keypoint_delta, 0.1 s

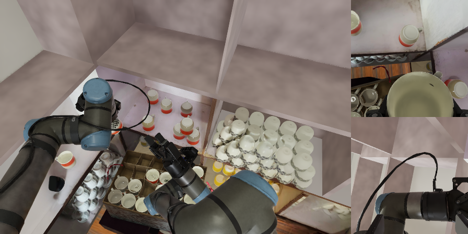R -85 643 427, -60 -65 47, -50 76 41, 87. L -266 716 535, -18 92 35, 46 -23 85, 67. Camera 1002, 0 78 62, 100 0 0

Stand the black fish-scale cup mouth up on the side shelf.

R500500500 L454574510429497473457472507
